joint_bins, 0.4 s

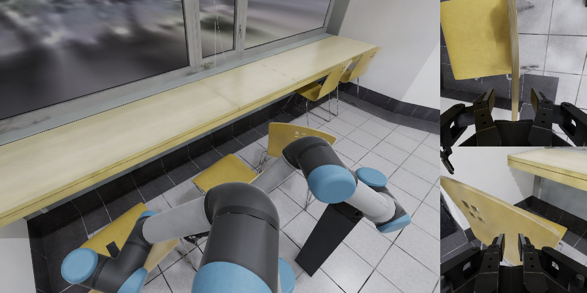R joints -123 -38 96 -210 -98 5, 360 425 80, 60 65 -46, 73 -68 -1, 20. L joints -142 -75 118 -146 -98 124, 367 717 100, 26 2 -97, -96 -5 -26, 50. Camera -70 564 941, 58 -46 -68, -62 -78 0

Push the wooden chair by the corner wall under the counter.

126 138 119 128 131 126 60 127 135 128 120 128 127 150
